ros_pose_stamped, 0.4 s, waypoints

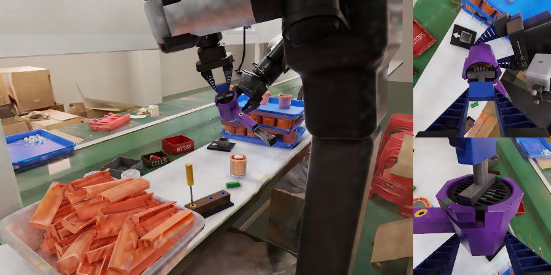R 350 -108 171, 42 59 -69, 90 -32 28, 68. L 346 -41 270, -7 -37 -92, -79 -54 28, 40. Camera -192 761 439, 57 -75 -34, -80 -60 -1
right_pose: {position: {x: 0.3497, y: -0.1079, z: 0.1713}, orientation: {x: -0.718, y: -0.572, z: -0.381, w: 0.109}}
right_gripper: {position: 0.0680}
left_pose: {position: {x: 0.3458, y: -0.0406, z: 0.2699}, orientation: {x: 0.877, y: -0.440, z: 0.055, w: 0.186}}
left_gripper: {position: 0.0399}

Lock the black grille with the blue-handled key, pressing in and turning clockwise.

right_gripper: {position: 0.0265}
left_pose: {position: {x: 0.3444, y: -0.0407, z: 0.2700}, orientation: {x: 0.806, y: -0.565, z: 0.099, w: 0.145}}
left_gripper: {position: 0.0000}
